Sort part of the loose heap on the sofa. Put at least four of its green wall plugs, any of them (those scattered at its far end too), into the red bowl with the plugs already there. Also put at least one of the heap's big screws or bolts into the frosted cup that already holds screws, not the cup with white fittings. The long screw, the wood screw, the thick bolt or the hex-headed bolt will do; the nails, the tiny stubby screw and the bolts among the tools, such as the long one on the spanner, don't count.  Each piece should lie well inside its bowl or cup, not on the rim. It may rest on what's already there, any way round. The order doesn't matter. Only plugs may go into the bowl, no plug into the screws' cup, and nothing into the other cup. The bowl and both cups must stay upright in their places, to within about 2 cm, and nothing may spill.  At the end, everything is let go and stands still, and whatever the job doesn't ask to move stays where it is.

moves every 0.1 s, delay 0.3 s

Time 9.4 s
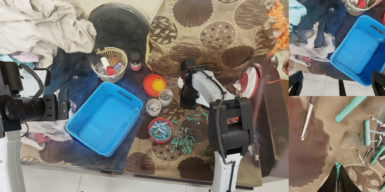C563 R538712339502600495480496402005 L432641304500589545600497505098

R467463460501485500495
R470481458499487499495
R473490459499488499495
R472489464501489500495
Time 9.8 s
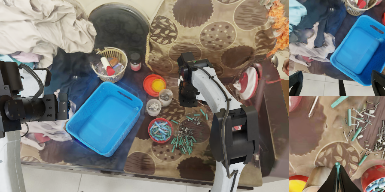C563 R531697332502600498494499400005 L432641304500589545600497505098

R471486468503490501495
R469486471505491502495
R469489472505492502495
R471491473504492502495
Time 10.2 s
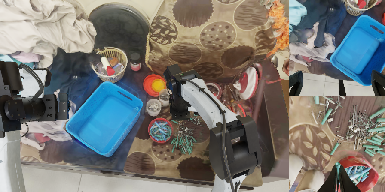C563 R523698318504600493507493400005 L432641304500589545600497505098

R479491483504495502495
R485498491505498502495
R490503496505500502495
R491507497504500502495
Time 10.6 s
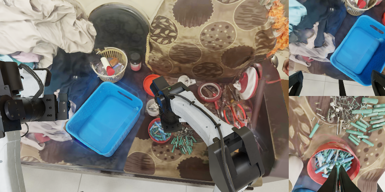C563 R514699307505600494516493402005 L432641304500589545600497505098

R490505499505499502495
R490499502505499502495
R492499503504499502495
R494498504504499502495
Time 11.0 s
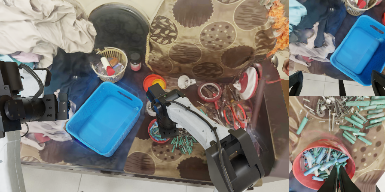C563 R513703305505600494515493401005 L432641304500589545600497505098

R495501503503499502495
R496500502503499501495
R495500503503499501495
R495501503
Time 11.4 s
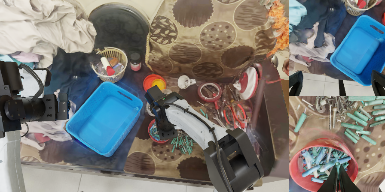C563 R513705305504600496515495401005 L432641304500589545600497505098

R496498502
R496496502
R496494501
R496494501
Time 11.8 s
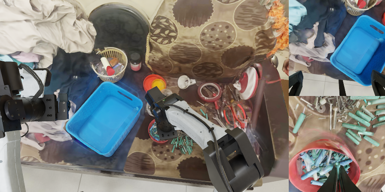C563 R512706305504600497515496401005 L432641304500589545600497505098

R496495501
R496495501
R496495501
R496494501
R496494501
R497495502
R498495502
R498495502
R498495502
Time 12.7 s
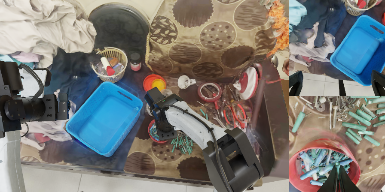C563 R512706305504600497516496401005 L432641304500589545600497505098

R498495502
R498495502
R498495502501499500517
R498495502501499501517
R498495502501499501514
R498495502
R498495502
R498495502
R498491502
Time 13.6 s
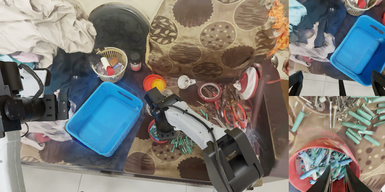C563 R512706305504600497516496401021 L432641304500589545600497505098

R499487502
R501480499501492499500
R503475496501484498500
R508474488502477498500
R514475482502473497500
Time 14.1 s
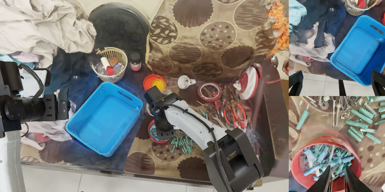C563 R511704306503600498517497401021 L432641304500589545600497505098

R520484475501471496500
R525495469500470494500
R525509467499470493500
R524515469499470494500
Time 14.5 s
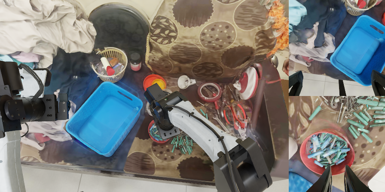C563 R513694303502600504538503408021 L432641304500589545600497505098

R518520478500471495500
R512521488502474497500
R507520495503477498500
R503519499504480499500
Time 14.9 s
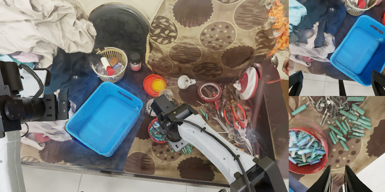C563 R521697291507600502562498421021 L432641304500589545600497505098

R501516502504482500500
R500513503504484500500
R500512504504485500500
R500510503503488499500
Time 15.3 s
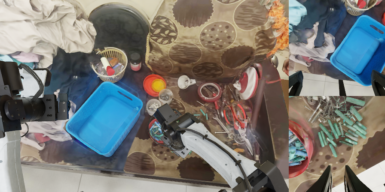C563 R523703288508600504576497435021 L432641304500589545600497505098

R500510503503485499500
R500511502503482499500
R501512501503482498500
R501509501502487499500
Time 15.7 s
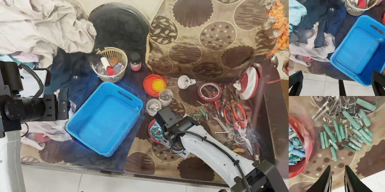C563 R523705289507600507584498445021 L432641304500589545600497505098

R500505502502492499500
R501504503502496500500
R501504502502498500500
R501504501
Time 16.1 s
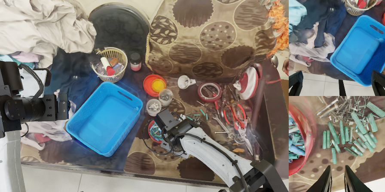C563 R523707288507599508590497457021 L432641304500589545600497505098

R502504501
R502504500
R502504500
R502504500
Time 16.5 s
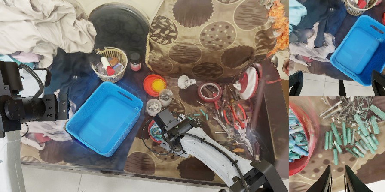C563 R523707289507599509591498458021 L432641304500589545600497505098

R502504500
R502504500
R502503500
hold
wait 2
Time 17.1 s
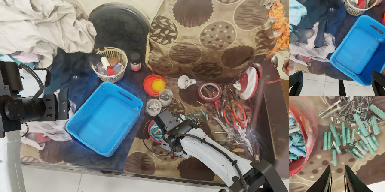C563 R524708289507599509591498458021 L432641304500589545600497505098

hold
hold
hold
R496505499500498500500
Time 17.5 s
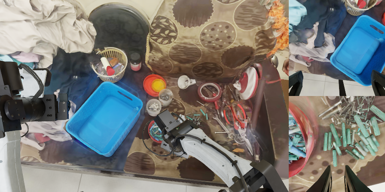C563 R524708289507599510591498459021 L432641304500589545600497505098

R491511499500496500500
R492515499500496500500
R494518499499497499500
R498519500
R498518500
R498516500
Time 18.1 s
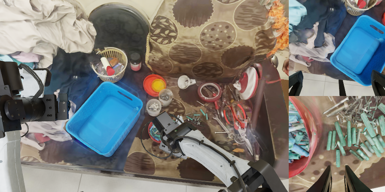C563 R522711288506599512592499461021 L432641304500589545600497505098

R498515500
R498514500
R499514500
R499507499
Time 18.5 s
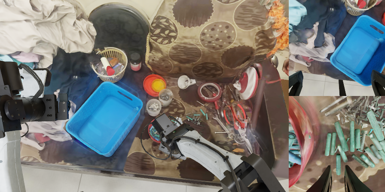C563 R522714289506599511592499461021 L432641304500589545600497505098

R500502498
R500502498
R499503499
R499503499
R499503499
R499503499
R499503499
R499503499
R499503499
R499503499
R499502499
R499502499
